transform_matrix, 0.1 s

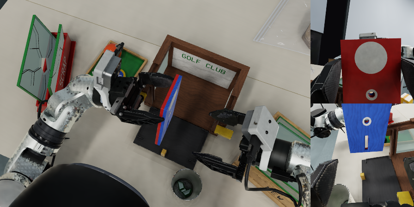R 267 -49 164, -9 95 -29, 98 3 -20, 82. L 271 37 218, 16 -90 42, -98 -9 18, 70. Camera 99 -34 681, 32 17 -93, 46 -89 0
right matrix: 0.177 0.980 -0.088 0.267 0.297 0.032 0.954 -0.049 0.938 -0.195 -0.285 0.164; gripper: 0.082
left matrix: 0.125 -0.980 0.155 0.271 0.435 -0.086 -0.896 0.037 0.892 0.180 0.415 0.218; gripper: 0.070

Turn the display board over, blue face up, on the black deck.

right matrix: 0.164 0.981 -0.104 0.264 0.159 0.078 0.984 -0.023 0.973 -0.178 -0.144 0.163; gripper: 0.083
left matrix: 0.124 -0.980 0.155 0.269 0.497 -0.074 -0.865 0.040 0.859 0.184 0.478 0.227; gripper: 0.059
